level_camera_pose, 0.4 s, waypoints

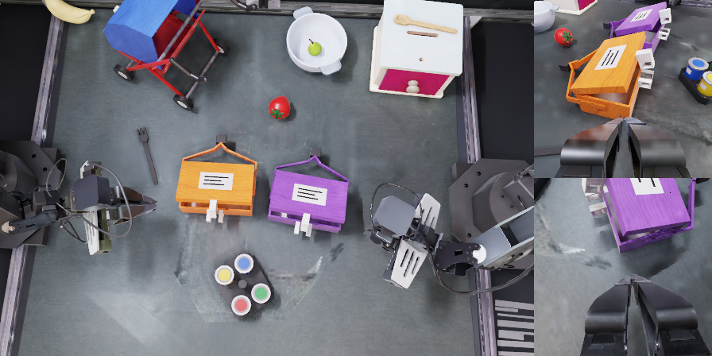R 187 865 136, -58 77 27, 43 0 90, 0. L -200 862 184, 85 48 20, 22 0 -97, 0. Camera 939, 1 97 26, 100 -1 0
R547716284442577527543500590000 L450716296585548520522500403000

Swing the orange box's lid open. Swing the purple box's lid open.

R546715283441576527543500590000 L451715296586547520523500403000
